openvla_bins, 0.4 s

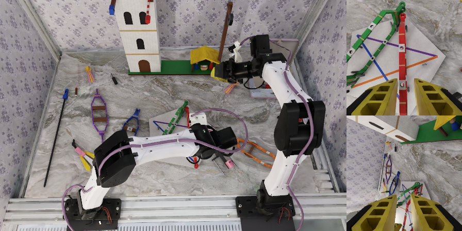R 156 -150 942, -80 6 59, 59 17 79, 18. L 79 80 935, -7 -12 99, 100 -7 6, 21. Camera 953, -2 -49 -87

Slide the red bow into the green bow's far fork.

128 128 128 128 128 128 49 128 127 127 127 127 128 60
